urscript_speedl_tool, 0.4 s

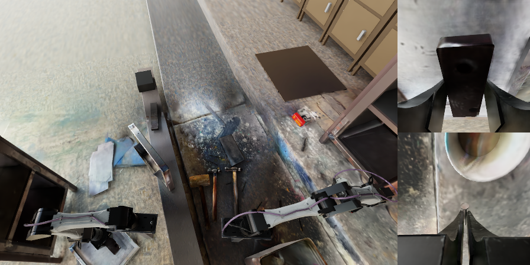R 750 1066 261, 7 97 23, 89 -16 43, 4. L -518 1311 136, -6 100 7, 62 -2 79, 48. Camera 1362, 0 83 56, 100 0 0

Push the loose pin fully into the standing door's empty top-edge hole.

speedl(in_tool([0.000, 0.002, 0.000, 0.00, -0.01, -0.01]), a=5) # right
rq_move(255) # right
speedl(in_tool([0.000, 0.000, 0.000, 0.00, 0.00, 0.00]), a=5) # left
rq_move(246) # left
